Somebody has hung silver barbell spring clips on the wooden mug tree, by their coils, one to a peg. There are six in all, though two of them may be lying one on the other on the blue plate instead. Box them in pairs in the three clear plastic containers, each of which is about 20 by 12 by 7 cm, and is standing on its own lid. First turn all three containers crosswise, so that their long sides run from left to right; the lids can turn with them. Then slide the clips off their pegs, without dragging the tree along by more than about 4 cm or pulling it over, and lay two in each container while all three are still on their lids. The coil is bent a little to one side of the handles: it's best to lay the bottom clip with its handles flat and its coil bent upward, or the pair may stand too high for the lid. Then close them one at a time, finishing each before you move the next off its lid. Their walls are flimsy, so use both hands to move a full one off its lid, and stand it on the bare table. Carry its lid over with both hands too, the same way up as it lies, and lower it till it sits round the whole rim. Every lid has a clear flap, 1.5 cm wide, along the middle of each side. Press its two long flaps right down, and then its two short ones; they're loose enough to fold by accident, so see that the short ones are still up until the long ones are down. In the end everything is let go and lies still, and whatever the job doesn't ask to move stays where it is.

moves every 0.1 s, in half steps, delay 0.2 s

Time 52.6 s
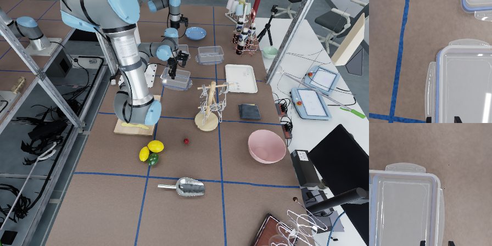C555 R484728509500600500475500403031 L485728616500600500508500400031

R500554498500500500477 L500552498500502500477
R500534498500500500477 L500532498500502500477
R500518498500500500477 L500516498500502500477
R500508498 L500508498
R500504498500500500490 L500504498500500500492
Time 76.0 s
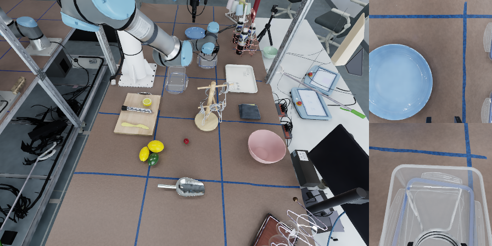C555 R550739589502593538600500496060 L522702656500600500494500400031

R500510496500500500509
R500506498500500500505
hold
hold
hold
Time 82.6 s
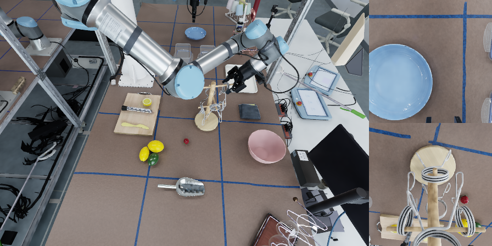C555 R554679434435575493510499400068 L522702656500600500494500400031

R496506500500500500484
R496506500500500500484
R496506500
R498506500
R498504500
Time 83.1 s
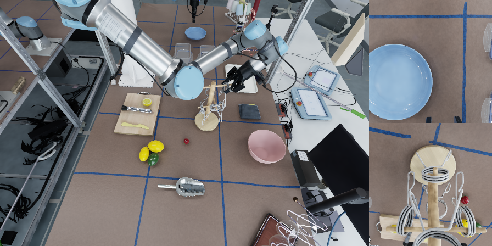C555 R553679434435576493510500400060 L522702656500600500494500400031

R498504500
R498504500
R498504500
R498504500
R498504500
R498504500
R504494500
R510484501
R532482502
R555482506
R579482507
R595488508
R596492514
R593496520502498498490
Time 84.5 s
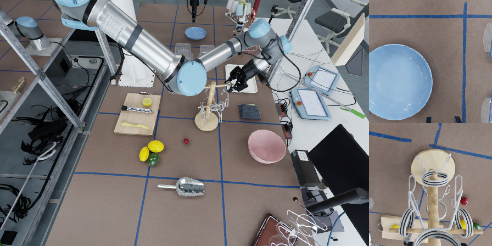C555 R560678435434575493510500400060 L522702656500600500494500400031

R567502539508494495490
R544508556511488493490
R520520590521480488490
R502532625529472485490
R489542660536464480490
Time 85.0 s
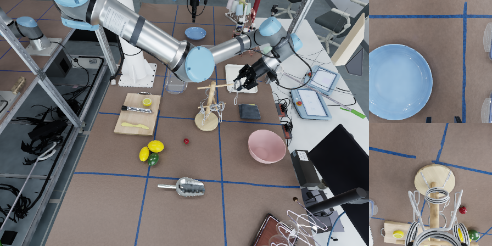C555 R570678439436576494512502401060 L522702656500600500494500400031

R482550683540460476490
R475554698543454473490
R472556708543452471490
R471556714543450469490
R469556717543450469490
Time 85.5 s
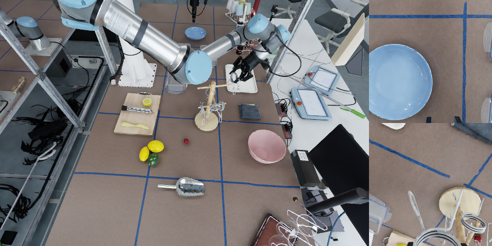C555 R569685463445584497531517406060 L522702656500600500494500400031

R470556719543448469490
R468554719543448467490
R468554719541448467490
R468554721540448465490
R466552721538448464490
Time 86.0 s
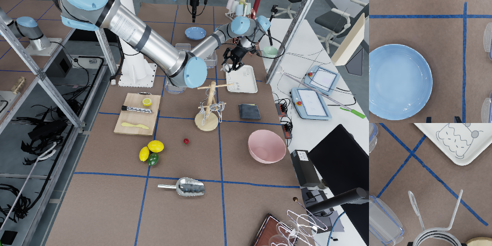C555 R564694498461592505561529426060 L522702656500600500494500400031

R466552721538448464490
R466550723538446462490
R466548723538446460490
R466548721536448460490
R464548721536448458490
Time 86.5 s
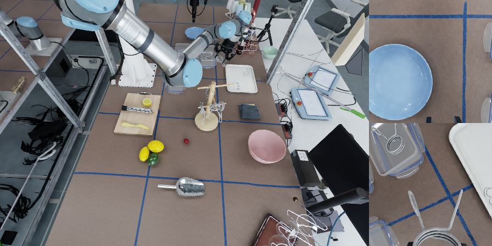C555 R560703531476596515583528452060 L522702656500600500494500400031

R464548721535450456490
R462548719533450456490
R464542703532454458490
R466538685528458461490
R472528648523468469490
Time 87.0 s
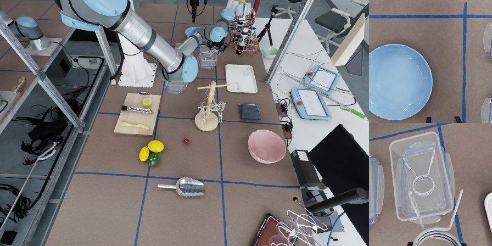C555 R554711563492596528597514480060 L522702656500600500494500400031

R478522615517474476490
R486512576510484485490
R493506547507490489490
R497502526503496494490
R500498514
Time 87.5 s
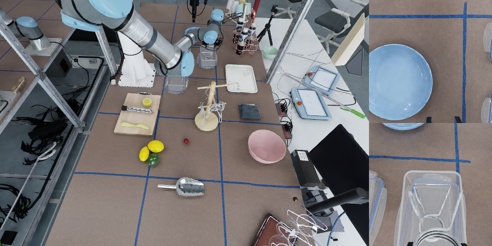C555 R551715581500593536600502495060 L522702656500600500494500400031

R499498508
R501496506
R500496504
R500496502
hold
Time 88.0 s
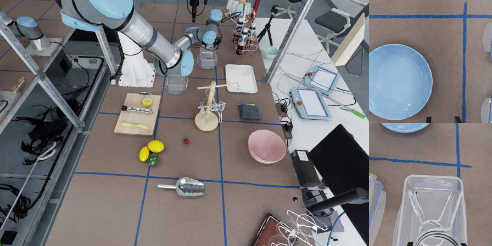C555 R550715583502593537600500496060 L522702656500600500494500400031

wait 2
R500512498500498500490
R500526498500496500490
R500548498
R498568498
R498580498
R498588498
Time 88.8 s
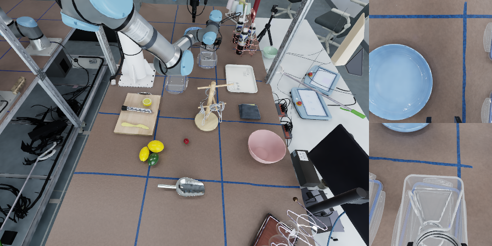C555 R550718583501593537600500497060 L522702656500600500494500400031

R500592498
R500594498
R499588494
R499582488
R498568486
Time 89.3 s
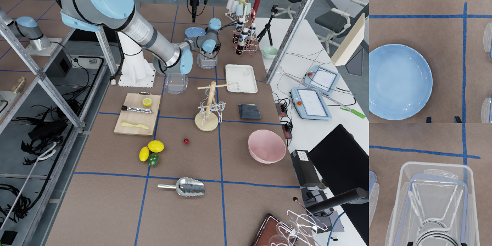C555 R550730583501593537600500498060 L522702656500600500494500400031

R498558484
R499542488500498500514
R499528490500498500509
R499518492500498500509
R499512494498498500509
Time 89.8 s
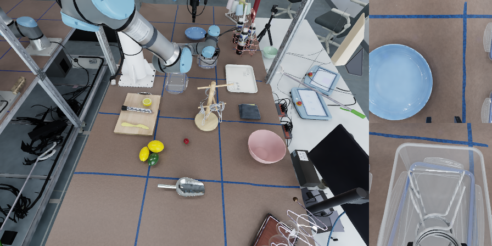C555 R550739581501593538600500498060 L522702656500600500494500400031

R499508494498500502505
R500506496
R500504498
hold
hold
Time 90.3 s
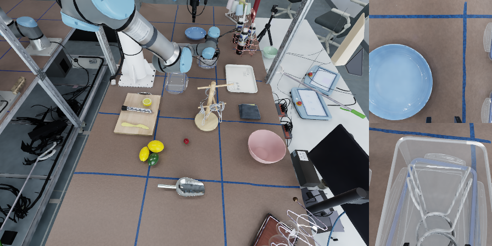C555 R550741581500593537600500499069 L522702656500600500494500400031

hold
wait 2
R501482494
R503468490
R502434478
R500410464
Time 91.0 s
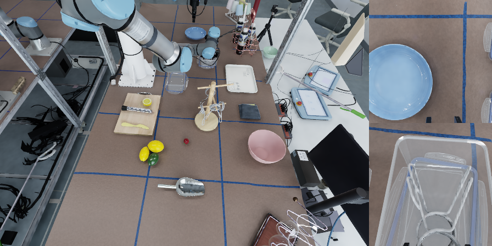C555 R550740581500593537600501498069 L522702656500600500494500400031

R499402452498498498500
R496404442494498499500
R491420420486498498500
R489436401477496496500
R485440365465496496500
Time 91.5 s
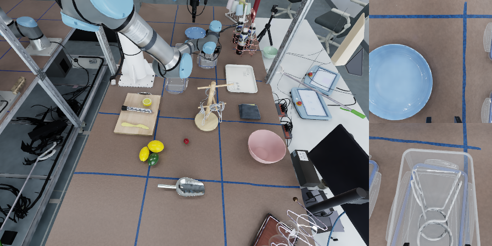C555 R550727575500593536600500499069 L522702656500600500494500400031

R482442335457494495500
R477438309449494495508
R475434289443494496508
R474430280439492497514
R471428274437492497514
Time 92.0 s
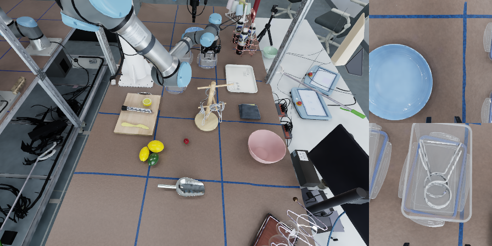C555 R548717553502599516600498501069 L522702656500600500494500400031

R471428272435492497513
R471426272435492495511
R473426272435492495506
R473426272435492497505
R473424272435492497500
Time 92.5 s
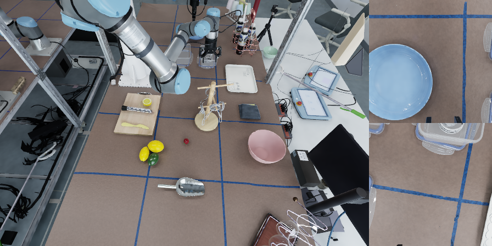C555 R544707520504599483600497506086 L522702656500600500494500400031

R473424272435492497500
R473422274433492497500
R473422276433492497500
R475428293439494499500
R477434311443494498500
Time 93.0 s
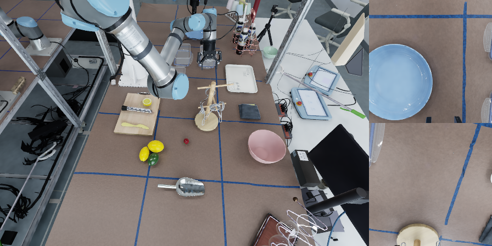C555 R540695486507587452599497511088 L522702656500600500494500400031

R481446349456496499500
R485458383466496500500
R490472423478498500500
R493484453486498500500
R497492474492498501500
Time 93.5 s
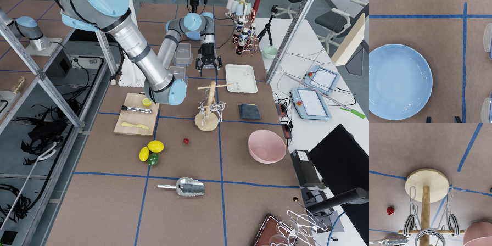C555 R538687462509573432599500513088 L522702656500600500494500400031

R498496486
R499500492
R498500496
hold
hold
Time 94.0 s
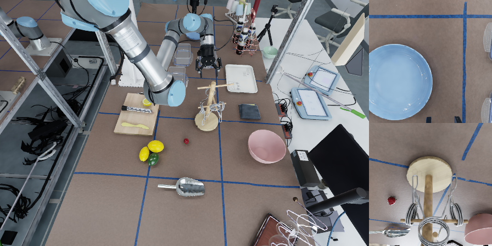C555 R537686459510570430599500514088 L522702656500600500494500400031

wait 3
R503512490502500498500
R505520475
R509538455502502496500
R511550436
R514558428
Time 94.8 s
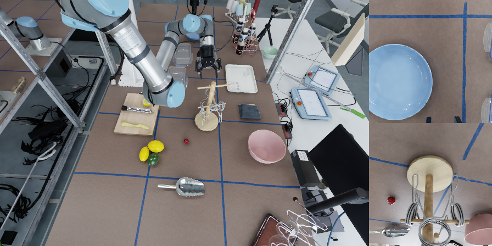C555 R537687457510571430599500514088 L522702656500600500494500400031

R514562426
R513556434
R512552440
R509536457500502498460
R507522471500502498460
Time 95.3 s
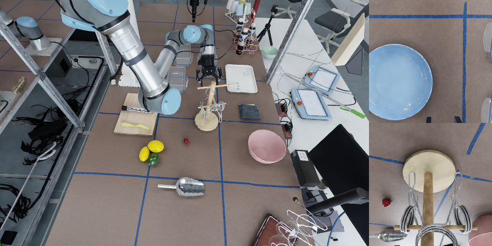C555 R539696447510571430599499514088 L522702656500600500494500400031

R504512483500502498460
R503506492
R503502494500502500469
R504500496500502500483
R502500498500502500485
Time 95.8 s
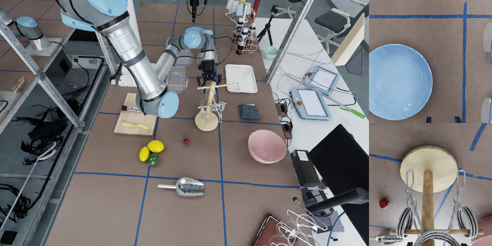C555 R539699444511571430599498513060 L522702656500600500494500400031

R500500500500500500485
R500500502500500500485
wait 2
R497490508
R498478514
R494476539
R493476561
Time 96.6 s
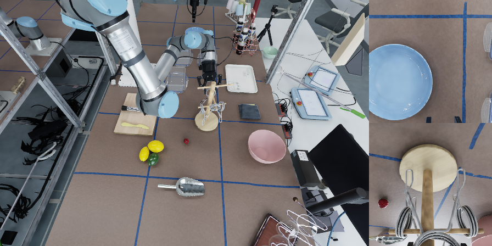C555 R540699444510570430599498512060 L522702656500600500494500400031

R489482586
R485488602
R482496611506500501490
R480500615510500501490
R472510628526500503490
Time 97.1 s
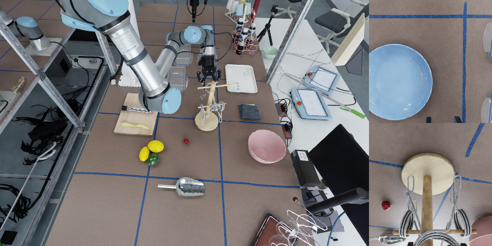C555 R539696454510571430599498512060 L522702656500600500494500400031

R465518639539502504490
R456524668555502504490
R448526691565504505490
R441526712571504504490
R438524724573506506490
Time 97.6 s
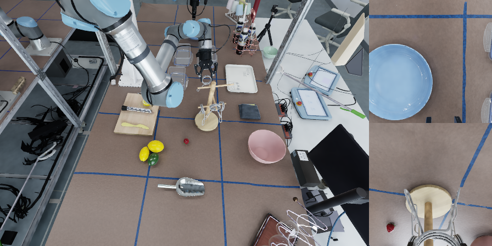C555 R534699474508582443599497510060 L522702656500600500494500400031

R435520730571506506490
R433518735569506507490
R431516737565504505490
R431516735561504505490
R431518735557504506490
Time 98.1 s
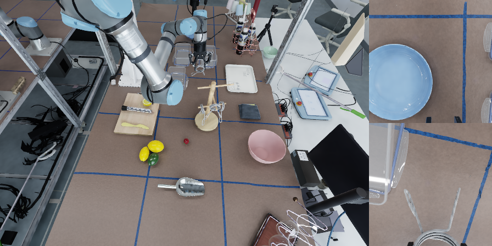C555 R525703507505597477600497506060 L522702656500600500494500400031

R431518733553504506490
R431520733549504505490
R429522733545504505490
R429526731541504504490
R429530731539504504490
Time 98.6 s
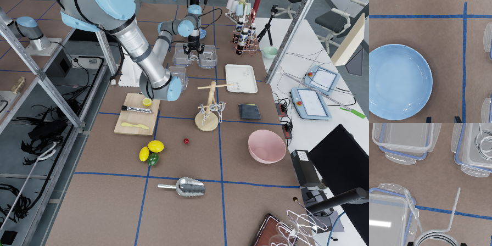C555 R516707541502600504600498503060 L522702656500600500494500400031

R428534729535504504490
R430538727532504502490
R434538708528504503490
R438536690524504501490
R450528652518502502490
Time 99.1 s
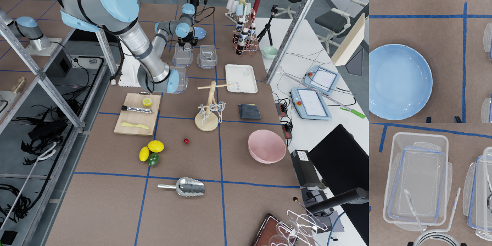C555 R507712571501598521600499500060 L522702656500600500494500400031

R461522619514502502490
R472512579508500501490
R481504550
R487500530
R492496519
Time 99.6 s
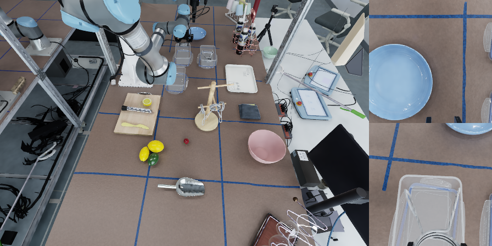C555 R501717593501595530600500498060 L522702656500600500494500400031

R493494513
R495494509
R496496504
hold
hold
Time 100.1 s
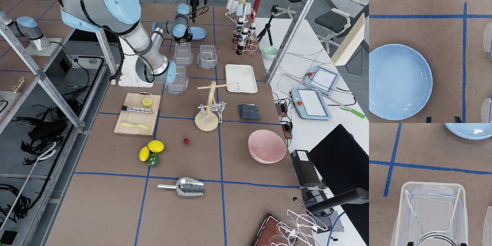C555 R500717595500595531600500499060 L522702656500600500494500400031

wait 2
R500514500500506500490
R500528504500510500490
R500554504500510500490
R498578502500510500490
R500594500500506500490
R500604500
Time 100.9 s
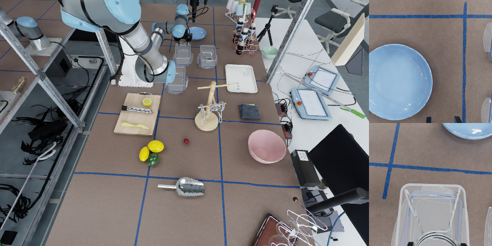C555 R499720596502595531600500496060 L522702656500600500494500400031

R499606494
R499604490
R498590486
R498578482
R498556484500500500514
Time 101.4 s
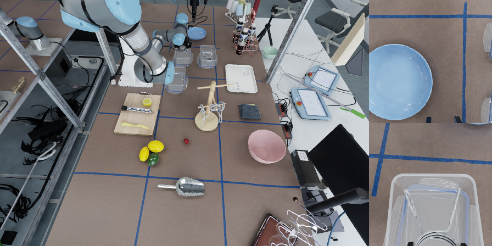C555 R499734596502595531600500494060 L522702656500600500494500400031

R498536486500500500509
R499524488498500500509
R499516492498500500509
R499512494498500500505
R500508496
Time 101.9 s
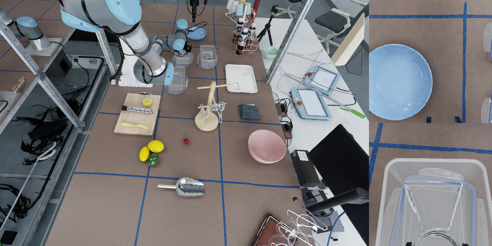C555 R499740595502595531600500494067 L522702656500600500494500400031

R500506496
R500504498
hold
hold
hold
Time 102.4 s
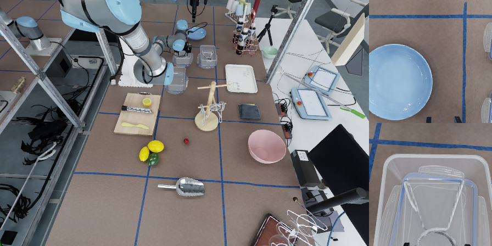C555 R499741594502595531600500494068 L522702656500600500494500400031

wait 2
R500484496
R501468492
R500434482
R501404472
R505392457500508504500
R508390445503512506500
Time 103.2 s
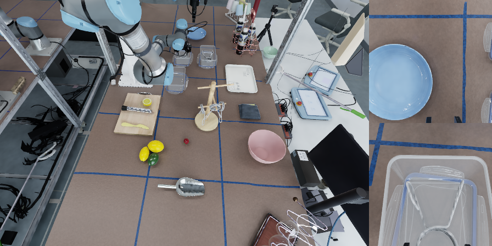C555 R499737593502595530600500494068 L522702656500600500494500400031

R517402420503526510500
R525414399504538516500
R536416365504554522500
R543414340505568528500
R547406322505578532500
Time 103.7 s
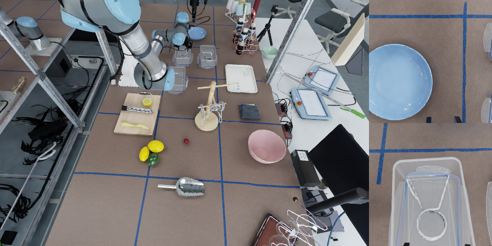C555 R501722582501595532598505483068 L522702656500600500494500400031

R550402309506584534500
R551396305504586536500
R551394303504588538500
R551390303504588538506
R551388303504588540506
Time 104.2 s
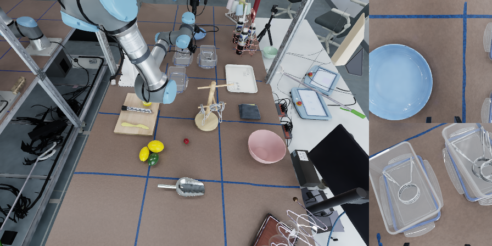C555 R507710558499594534584520449068 L522702656500600500494500400031

R551386303502588540509
R549384304502588540509
R549384304500590540507
R549384304500590540506
R549386304500592540507
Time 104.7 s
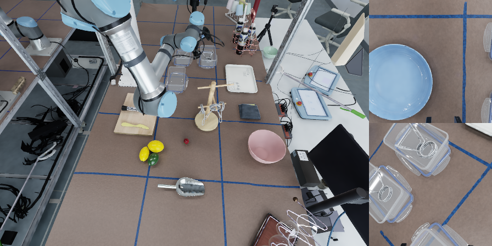C555 R516692525495593537542535416076 L522702656500600500494500400031

R549388304499592542506
R549390304499592542508
R551394301499594544507
R550402299499594544505
R552408295497596545500
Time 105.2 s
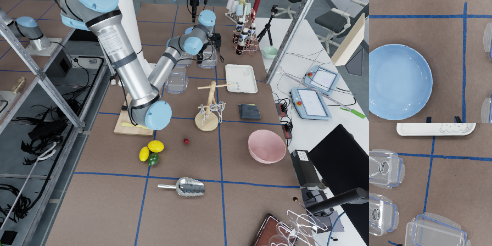C555 R524676495493592539491538408083 L522702656500600500494500400031

R552420291497596545500
R553432287495598545500
R553454285495596545500
R552472281495596543500
R552504281494594541500
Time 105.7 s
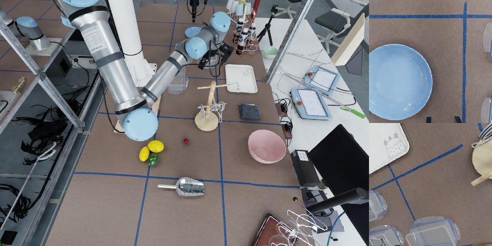C555 R532664464492591541440528425087 L522702656500600500494500400031

R551528283494590539500
R548558292494584537500
R546582298494578535500
R539594321495568529500
R535600343496558523500
